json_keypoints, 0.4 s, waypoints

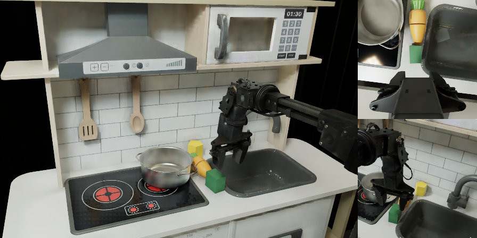R 296 -14 148, 14 -1 -99, 9 -100 3, 40. Camera -193 340 476, 83 -40 -38, -42 -91 3
{"arm": {"points": [279.4, -12.8, 266.4, 293.0, 15.4, 146.8, 298.3, -44.3, 148.3]}}

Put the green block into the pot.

{"arm": {"points": [302.3, -9.2, 240.9, 318.9, 20.7, 122.1, 325.1, -38.0, 122.9]}}
